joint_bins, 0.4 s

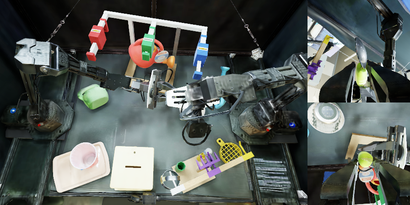R joints 17 -1 -8 -21 97 -79, -24 -102 287, 34 12 -93, -10 99 9, 20. L joints 15 21 24 -143 61 20, 20 -92 234, -32 -93 17, 69 -11 71, 14. Camera -317 -1 840, 45 -1 -89, 2 -100 2

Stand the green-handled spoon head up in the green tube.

128 128 128 127 127 128 148 128 128 129 128 128 128 0
